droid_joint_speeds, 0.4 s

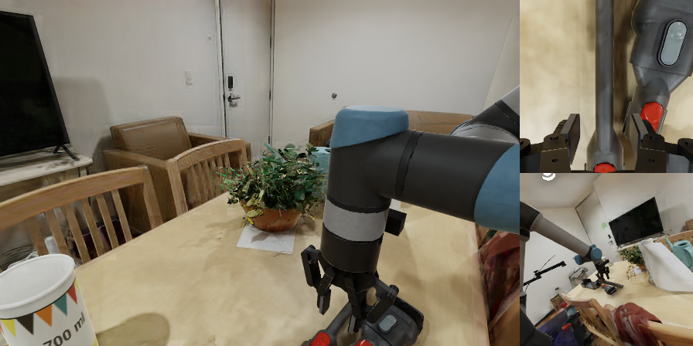R joints -169 -61 113 -142 -90 90, 512 233 74, 0 0 -100, -98 -18 0, 39. Camera 361 500 411, 74 -56 -37, -60 -80 0

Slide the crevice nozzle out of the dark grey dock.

[0.03, 0.12, 0.01, -0.13, -0.09, 0.03, 0.55]
